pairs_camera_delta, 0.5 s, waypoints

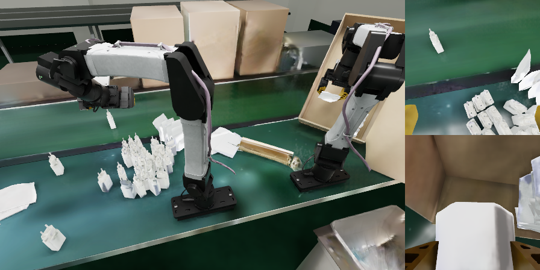R 510 -160 844, 1 65 76, 88 36 -32, 54. L -284 -104 665, -4 4 100, 100 -5 4, 94. Camera 613, 0 -76 -65

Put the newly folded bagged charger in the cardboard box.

R: position x=+99 y=-2 z=+8 rotation rx=-2.1 ry=+7.5 rz=+2.7 grip=-41 | L: position x=+0 y=+0 z=+0
